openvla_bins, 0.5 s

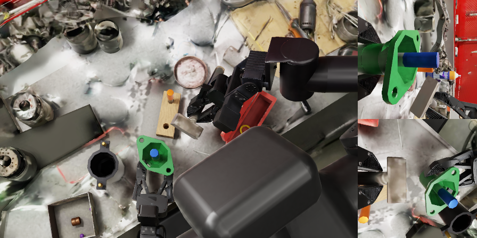R 45 -12 1109, -50 35 79, -80 -53 -27, 24. L -62 107 1157, 6 -89 45, 100 6 -2, 50. Camera 1203, 0 -22 -98

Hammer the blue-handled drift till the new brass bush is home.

144 126 172 105 181 128 0 128 128 128 128 128 128 17
